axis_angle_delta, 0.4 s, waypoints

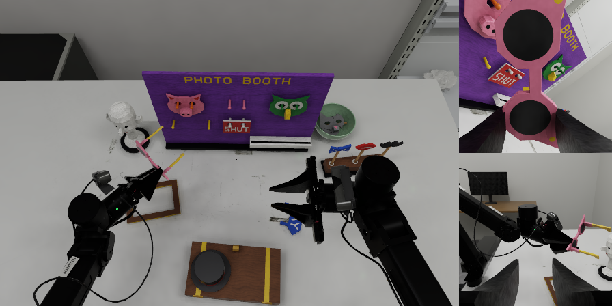R 238 -81 321, 2 100 0, 100 -2 0, 29. L 346 187 214, 73 -69 0, -44 -46 77, 38. Camera 5 0 908, 49 1 -87, 1 -100 -1

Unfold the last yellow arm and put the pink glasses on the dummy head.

right position: 0.0 0.0 0.0; gripper: 3.0
left position: 5.5 7.5 -0.9; rotation: -0.64 0.36 0.68 35.3; gripper: 0.0
